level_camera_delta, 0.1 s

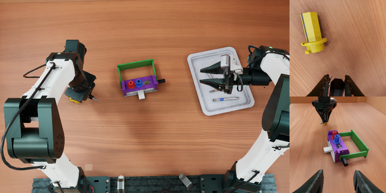R 181 744 326, -97 22 12, 12 -1 99, 32. L -226 844 301, 1 100 -2, 45 2 89, 15. Camera 892, -2 95 33, 100 2 0

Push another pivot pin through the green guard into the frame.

R500500500500500500501 L502501511503454501485
